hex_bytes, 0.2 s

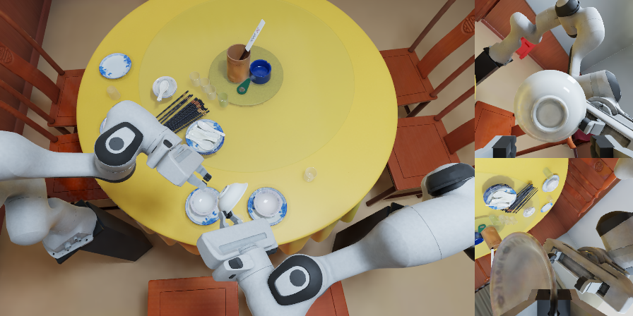R -36 747 159, -44 12 89, -77 -57 -30, 5. L -93 743 248, 76 33 -57, -7 -82 -57, 59. Camera 1264, -1 92 39, 100 1 0

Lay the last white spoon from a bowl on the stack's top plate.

8037FD7FF800800800FFF7FD8007FC8008008003B4
